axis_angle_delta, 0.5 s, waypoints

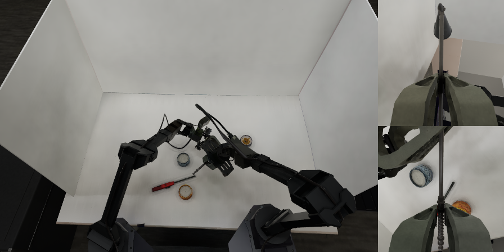R 266 -92 165, 22 35 -91, -74 -55 -39, 8. L 331 -167 143, -50 -84 -23, -5 -23 97, 5. Camera -104 -4 1067, 52 -3 -85, -9 -100 -2

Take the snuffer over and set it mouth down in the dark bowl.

right position: 0.0 0.0 0.0; rotation: -0.45 0.89 0.09 0.1; gripper: 4.0
left position: -0.1 0.0 -0.4; rotation: 0.82 0.55 0.14 0.7; gripper: 0.0
